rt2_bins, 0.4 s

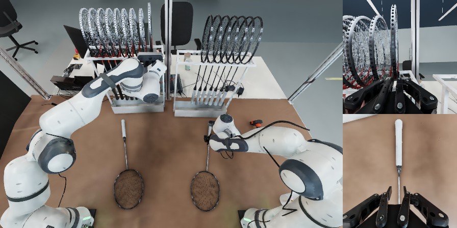R 475 -312 82, 1 0 -100, -18 -98 0, 41. L 804 114 616, 100 7 4, 7 -100 -3, 10. Camera 6 8 1116, 58 -2 -81, 1 -100 3

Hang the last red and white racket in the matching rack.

0 128 128 122 128 128 127 139 128 128 123 127 129 128 255
